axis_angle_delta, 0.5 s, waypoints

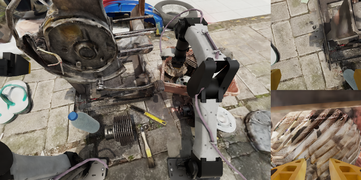R 516 -238 95, 13 -13 -98, 96 -25 16, 28. L 282 393 313, 48 -2 -88, -2 -100 2, 94. Camera 53 3 565, 51 1 -86, 0 -100 -1

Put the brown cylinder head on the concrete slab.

right position: -6.0 1.0 3.0; rotation: 0.26 0.73 -0.63 7.5; gripper: 0.0
